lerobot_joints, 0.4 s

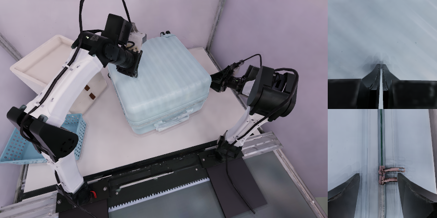R joints -40 97 41 23 -75 43, 342 -366 141, 78 61 -14, 4 -27 -96, 53. L joints -40 113 124 -62 0 0, 360 -8 265, 49 -42 -77, -66 -75 0, 0. Camera -116 3 720, 51 -15 -85, -27 -96 0
{"right_j1.pos": -39.8, "right_j2.pos": 97.1, "right_j3.pos": 40.6, "right_j4.pos": 22.7, "right_j5.pos": -74.7, "right_j6.pos": 43.4, "right_grip.pos": 62, "left_j1.pos": -40.4, "left_j2.pos": 113.2, "left_j3.pos": 124.0, "left_j4.pos": -61.6, "left_j5.pos": 0.3, "left_j6.pos": 0.1, "left_grip.pos": 0}

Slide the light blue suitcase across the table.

{"right_j1.pos": -37.8, "right_j2.pos": 98.2, "right_j3.pos": 37.9, "right_j4.pos": 28.2, "right_j5.pos": -74.5, "right_j6.pos": 45.6, "right_grip.pos": 61, "left_j1.pos": -40.4, "left_j2.pos": 114.9, "left_j3.pos": 122.9, "left_j4.pos": -65.3, "left_j5.pos": 0.3, "left_j6.pos": 0.1, "left_grip.pos": 0}
